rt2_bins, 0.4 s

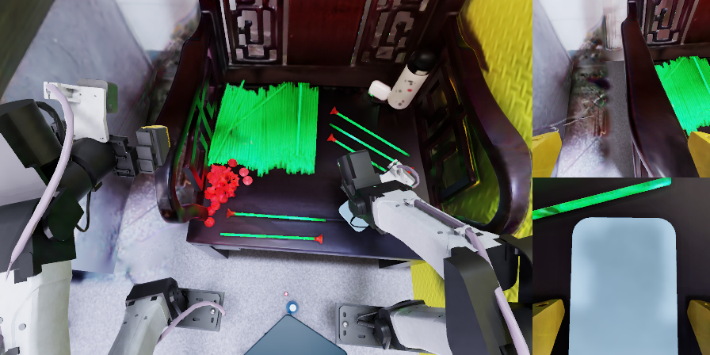R 281 -215 16, 34 -38 -86, -73 -68 1, 93. L 276 267 305, 83 -3 -56, -4 -100 0, 94. Camera 49 5 711, 36 7 -93, 9 -100 -4

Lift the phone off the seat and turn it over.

0 128 128 128 128 128 128 0 128 128 128 128 128 128 0
